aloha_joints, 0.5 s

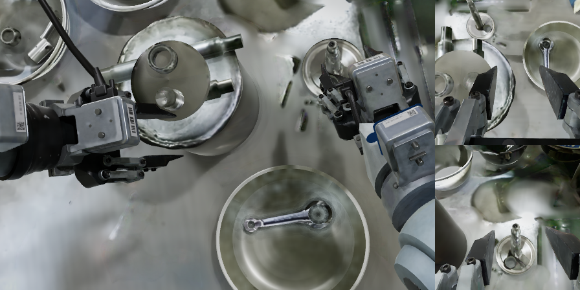R joints -42 27 -38 105 63 -5 22, 465 -208 207, 71 29 -65, 38 -93 0, 54. L joints -30 -49 95 -114 -75 26 1, 363 -22 309, 10 -53 -84, -98 -20 0, 43. Camera 300 -194 880, 9 21 -97, 2 -98 -21
[-0.524, -0.857, 1.667, -1.995, -1.307, 0.455, 0.025, 0.42, -0.728, 0.467, -0.671, 1.826, 1.100, -0.087, 0.376, 0.53]

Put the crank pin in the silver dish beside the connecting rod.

[-0.578, -0.789, 1.725, -1.928, -1.239, 0.367, 0.158, 0.43, -0.728, 0.467, -0.671, 1.826, 1.100, -0.087, 0.376, 0.55]
